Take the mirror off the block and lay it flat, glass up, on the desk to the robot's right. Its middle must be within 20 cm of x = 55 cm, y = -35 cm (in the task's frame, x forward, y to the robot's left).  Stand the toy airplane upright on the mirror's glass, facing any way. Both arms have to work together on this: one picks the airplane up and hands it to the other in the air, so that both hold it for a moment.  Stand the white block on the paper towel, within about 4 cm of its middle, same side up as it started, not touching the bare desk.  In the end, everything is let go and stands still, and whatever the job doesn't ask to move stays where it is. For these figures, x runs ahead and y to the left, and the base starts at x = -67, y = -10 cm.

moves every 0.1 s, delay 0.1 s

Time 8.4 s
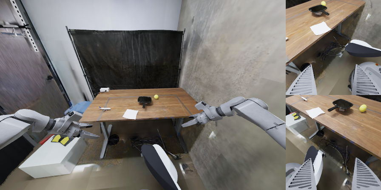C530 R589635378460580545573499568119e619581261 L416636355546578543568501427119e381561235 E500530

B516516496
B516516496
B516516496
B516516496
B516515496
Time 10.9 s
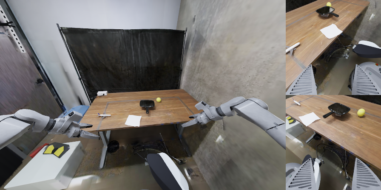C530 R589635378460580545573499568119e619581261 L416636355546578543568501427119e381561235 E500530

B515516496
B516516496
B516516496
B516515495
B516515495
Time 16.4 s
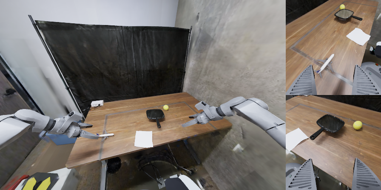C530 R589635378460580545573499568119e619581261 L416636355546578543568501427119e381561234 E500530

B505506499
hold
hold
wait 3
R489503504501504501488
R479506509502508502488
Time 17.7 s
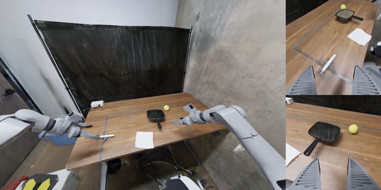C530 R571642387472575561589495546080e597598261 L416636355546578543568501427119e381561235 E500530

R437513519506518506493
R441514516505517506500
R445514515505516505500
R455512512504512505500e442499488
R463510509503510504500e457495491
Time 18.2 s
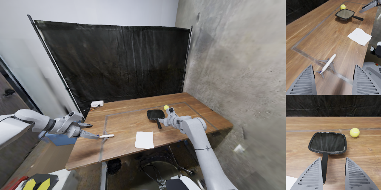C530 R545648397490566575599497517070e558608257 L416636355546578543568501427119e381561235 E500530

R481506505501506502500
R490503500
hold
R502501500
R502502500
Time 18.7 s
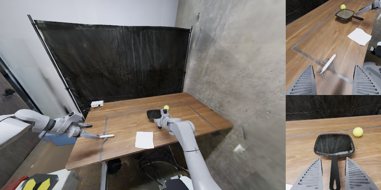C530 R538650398493564576600500510070e548607255 L416636355546578543568501427119e381561235 E500530

R501502500
hold
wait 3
R502508505
R502517510
R501519511
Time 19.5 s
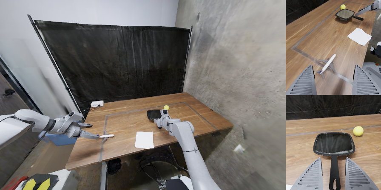C530 R538653399493565576600500510070e548607255 L416636355546578543568501427119e381561235 E500530

R500516511
R500512508
R501508505
R501505504
R500503503
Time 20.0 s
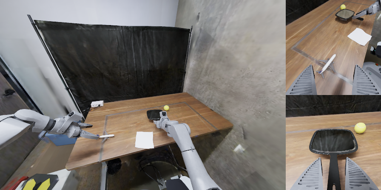C530 R538660403493565576600499509070e548607257 L416636355546578543568501427119e381561235 E500530

R500501502
hold
hold
hold
hold
R500499501500500500460
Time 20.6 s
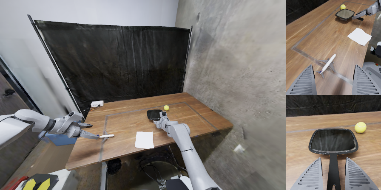C530 R538661403493565576600499510070e549607257 L416636355546578543568501427119e381561235 E500530

R500500501500500500460
R500500500500500500460
R500500500500500500474
R500500500500500500476
R500500500500500500476
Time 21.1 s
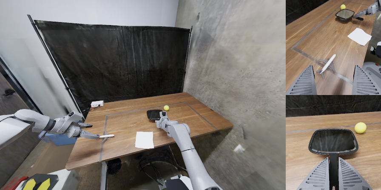C530 R538661404493565576600499510025e549607258 L416636355546578543568501427119e381561235 E500530

R500500500500500500476
R500491500
R500482500
R508469501
R515461502501499500490 Le496488501
R534472502501497500490 L499506504499505502478e494480514
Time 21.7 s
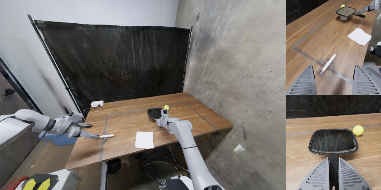C530 R541653403493565576600499510025e551607259 L417635356546577544568500427119e381560236 E500530

R550487501500495500490 L495513507498510504478
R561497500500495499490 L495514515498514505470
R560499500501495499490 L493514521499517507480
R561502500501495499490 L489512528500520508469
R561505498499495499490 L488510535501522508479e510497565
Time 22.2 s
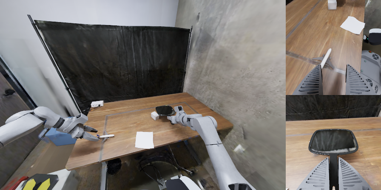C530 R564647404487564576599500517025e569607262 L417647356548583528552499415073e379553250 E500530

R561507498499496499490 L489505540502521507492e515503564
R560508499500496499490 L492503541502520506500e518494567
R547525499498496499490 L498498538503516503500
R535539499497497499490 L495493535504512503500
R517540499497499499490 L498490525504505501500
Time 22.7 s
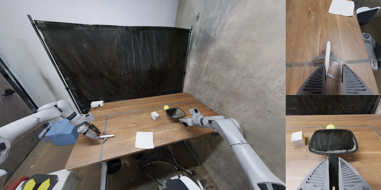C530 R594656403481566573597500525025e590602261 L413660364543590504516497401050e387552281 E500530

R505535500497499499490 L500488517503500499500
R498524501 L500495506e500490505
R498516502 L500497504e499490504
R496510502500500499490 L497493508503499500500
R496508501 L499495506
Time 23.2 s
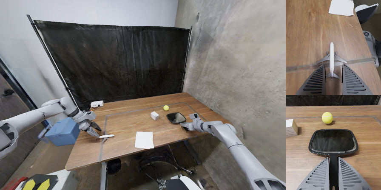C530 R598669402481569570597500526025e590602263 L413659368542590504512499401050e390548288 E500530

R497503501
R498501501
R497500501
R497500501
R498501501
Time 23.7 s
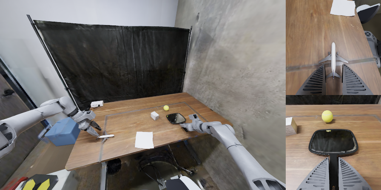C530 R597671402482569570597500525025e590602263 L413658369543590506513500401050e389547287 E500530

R498500501
hold
hold
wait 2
R500500500500500500538 L502511500
R500500500500500500538 L504521501
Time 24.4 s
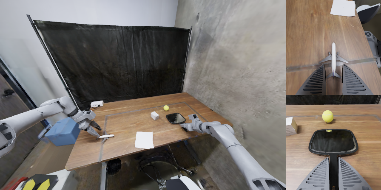C530 R597671402482569570597499526025e590602263 L413658369543590506513501401050e389547287 E500530

R500500500500500500532 L505526500499500500495
R500500500499500500507 L504526499499501500495
R498492499 L503519499500501500495
R497484498 L502513500
R496471498 L501510498e505497508
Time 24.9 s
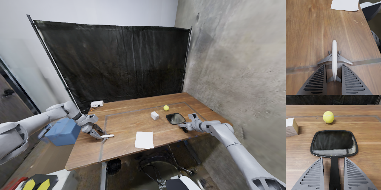C530 R596670403482569570597500526061e590602264 L414668370543590506513501401045e394552292 E500530

R496463497 L501508498e504496508
R495463497 L497497506
R495467497 L499498503
R498481499
R500493500
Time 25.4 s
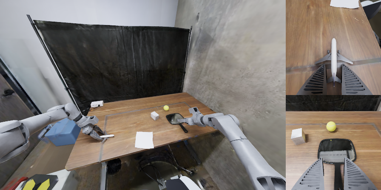C530 R593654402482570569597499526061e592601264 L414671370542590506513500401044e395551294 E500530

hold
hold
hold
hold
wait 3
L500500500500500500460
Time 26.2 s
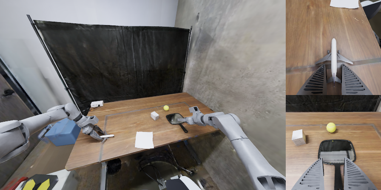C530 R593652402482569570597500526061e592601264 L415671370543590506513500401044e395551294 E500530

L500500500500500500460
L500500500500500500478
L500500500500500500485
L500500500500500500485
L500500500500500500485
R488495498 L500491500
R476491495 L500482500
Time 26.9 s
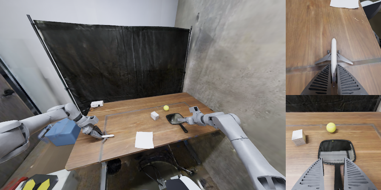C530 R593651402482569570597499525061e592601264 L415670370543590506513501401016e394550293 E500530

R458487491500497501496 L503469501
R447487488500495501500 L507459503
R438487486499488500500 L527465508500501500490
R434488485499482499500 L545474511500503500490
R442489487499476498500 L558485513500504500490e506492512
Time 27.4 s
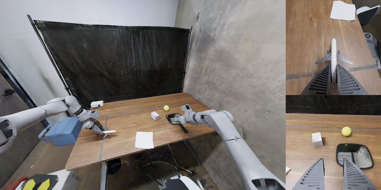C530 R569645396474570567593500537057e589602264 L423656371543590505512500401016e390544290 E500530

R448492489499473497500 L562492515501504500490e511495518
R459493493500472496494 L564491518502503500490
R462494494500472497494 L565492517501503500490
R465493496500473497500 L565495514500504500490
R464493497500473497500 L566495514500505500490
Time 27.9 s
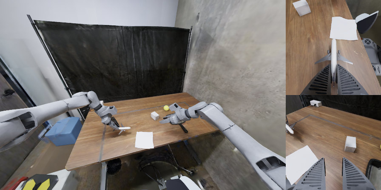C530 R541643388447573544564500577051e600593273 L454653377543590503506500400016e397544298 E500530

R464491499501472497500 L563495513500504500490
R463490500501472498500 L558496514501503501490
R463489500501474498500 L547497512501503501490
R463489500501475498500e479475542 L538496509e525493519
R468491500501479499500e481475536 L519497506e515490512
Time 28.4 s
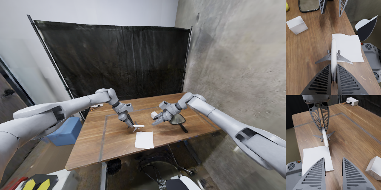C530 R523642384437576515524500597051e597583290 L480652382543590500500500400016e409546309 E500530

R476489504501484500500 L505494507
R487493503501491500500 L499497504
R495497502501497500500
hold
R501503499
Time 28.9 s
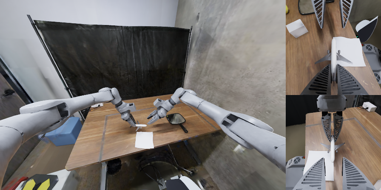C530 R513640383435576501501500600051e590576301 L485651383543590500499501400016e413544312 E500530

R501503499
R501503499
R500502499
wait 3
R491507499
R482514499
R478520499
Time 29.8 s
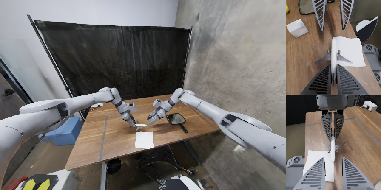C530 R511642383436576501500499600051e589577302 L485651384543590500499501400016e413544312 E500530

R478523498e492502502
R484519498500500500495e497499502
R492508504501501500495
R495504503
R496504500
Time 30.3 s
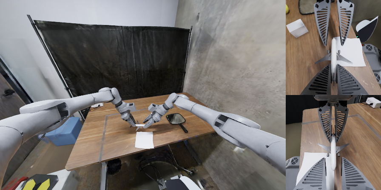C530 R504651383436577501500499600046e585578302 L485651384543590500499501400016e413544312 E500530

R498503500
R498502499e502497501
R499501499500500500460e503497501
R501497503500500500460
R499497502500500501476
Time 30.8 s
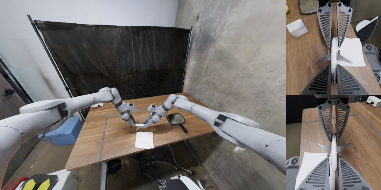C530 R503652382436577501500500600024e585577303 L485651384543590500499501400016e413544312 E500530

R498498501500500501485
R499498500500500501485
R499498500500500501485
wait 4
L500500500500500500540
L500500500500500500540
L500500500500500500538
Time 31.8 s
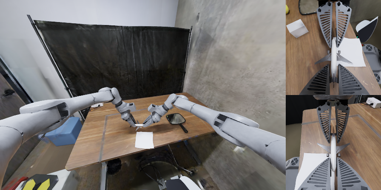C530 R503652383436576501500500600016e585577303 L485651384543590500499501400024e413544312 E500530

R501502500 L500500500500500500514
R501502500 L500500500500500500505
R501502500
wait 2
L491490501
L483481501
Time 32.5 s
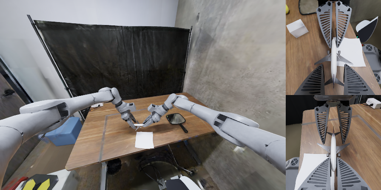C530 R502651383435576501500500600016e585577303 L485651383543590500499500400060e411543311 E500530

L472471496500496498500
L465465490501492497500
R514501505500505499490e514496498 L459473478501483495500e447482453
R527501510500509499490e523495494 L459482468502476493500e444485436
R544499517500513500490 L459491463501476494500
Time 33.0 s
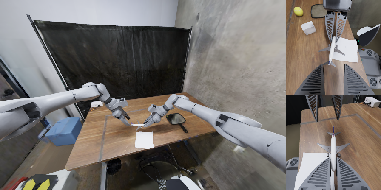C530 R506652384436577503505500600016e588577302 L472636379549587510516502401060e396536298 E500530

R552499520500516500490 L461499461500477495500
R560502521499519499490 L470502467500481496500
R562503521499520500490 L474502473500485497500
R564503521499520500490 L486501486500492499500
R564504520499519499490 L494500495
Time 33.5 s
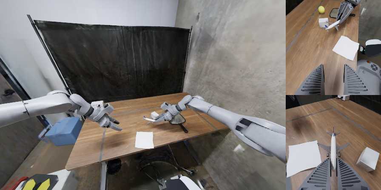C530 R533652395440577523535499594016e601576295 L457634365549582528548501413060e381529272 E500530

R563503521499519499490 L501499499
R563502521499520500490
R564503521499521500490 L502499499
R564504520499520500490e504504493 L502499499
R563503521499520500490e500504497
